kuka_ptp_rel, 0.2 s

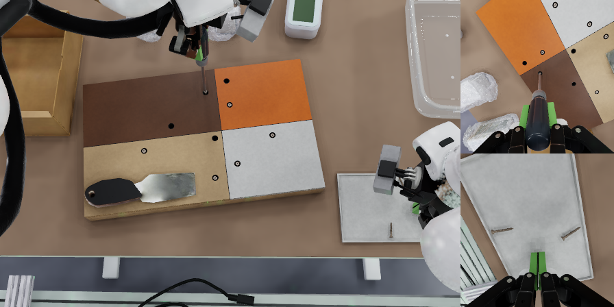R joints 19 -22 -5 -162 -3 141 -56, 347 -317 30, 0 0 -100, 97 -25 0, 4. L joints -18 20 -14 -85 5 104 77, 575 78 203, 0 0 -100, -95 30 0, 27. Camera 153 0 856, 34 3 -94, 1 -100 -3

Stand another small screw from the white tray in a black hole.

R: PTP_REL {A1 2.42, A2 0.45, A3 -2.89, A4 -0.23, A5 -1.21, A6 0.87, A7 -12.30}
R: GRIP(0.1)
L: PTP_REL {A1 1.80, A2 0.26, A3 -2.19, A4 0.10, A5 0.81, A6 -0.24, A7 19.77}
L: GRIP(0.0)
